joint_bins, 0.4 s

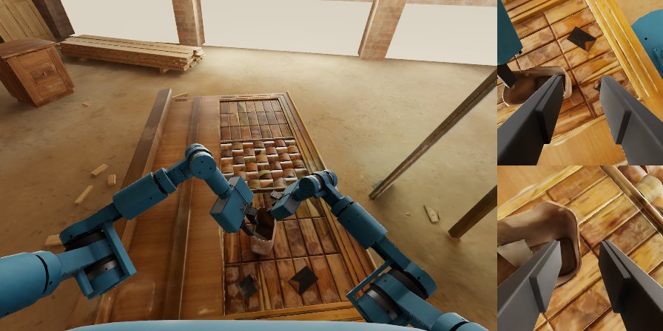R joints 140 -103 57 47 31 -67 152, 622 -95 147, 29 45 -85, 85 -52 1, 32. L joints -130 -100 146 -77 -50 85 48, 473 -10 250, -14 -48 -87, -94 34 -4, 33. Torso joints 29. Base. Camera 60 1 891, 74 0 -68, 0 -100 1

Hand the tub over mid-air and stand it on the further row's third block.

124 134 128 150 127 113 133 176 128 128 128 128 128 128 128 114 128 128 128 128
